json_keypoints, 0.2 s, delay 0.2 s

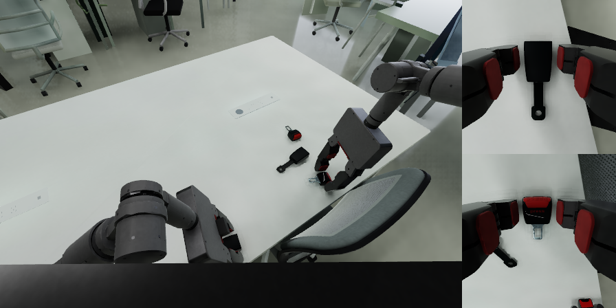R 602 -381 22, -3 14 -99, -99 -16 1, 74. L 351 -7 29, 10 -32 -94, -97 -25 -2, 77. Base. Head 0 52. Camera 139 -2 765, 62 -1 -79, -1 -100 0
{"right": {"points": [605.5, -397.6, 140.9, 648.2, -373.5, 21.7, 555.3, -388.3, 22.6]}, "left": {"points": [339.1, 31.6, 141.7, 304.1, -19.6, 28.0, 398.2, 4.9, 29.6]}, "base": [0.0, 0.0, 0.000], "head": [0.000, 0.907]}

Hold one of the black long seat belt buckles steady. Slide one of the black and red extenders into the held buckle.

{"right": {"points": [606.5, -398.2, 140.9, 633.7, -376.8, 21.8, 572.3, -386.5, 22.3]}, "left": {"points": [338.7, 31.9, 141.1, 316.2, -16.1, 27.7, 385.2, 1.9, 28.8]}}
